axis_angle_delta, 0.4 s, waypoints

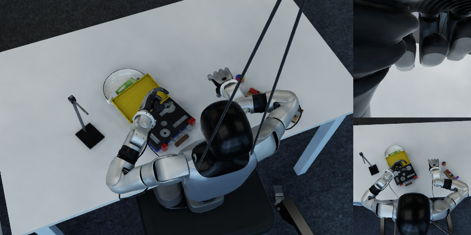R 334 -129 121, 13 28 -95, 98 13 17, 59, tips -36 60 134, -34 134 130, -32 75 77, -47 78 73, -57 80 60. L 305 60 171, 6 -97 -21, 100 6 3, 35, tips 12 73 133, 10 121 131, 14 82 77, 29 84 75, 42 84 66. Camera -418 243 1305, 49 -14 -86, -28 -96 0

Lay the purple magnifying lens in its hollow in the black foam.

right position: -0.2 -6.7 0.6; rotation: 0.22 -0.07 -0.97 19.4; gripper: 6.3; thumb: 0.0 0.0 0.0; index: 0.0 0.0 0.0; little: 0.0 0.0 0.0
left position: 1.2 -3.4 -1.2; rotation: 0.31 -0.68 -0.67 11.4; gripper: 3.3; thumb: 0.0 0.0 0.0; index: 0.0 0.0 0.0; little: 0.0 0.0 0.0
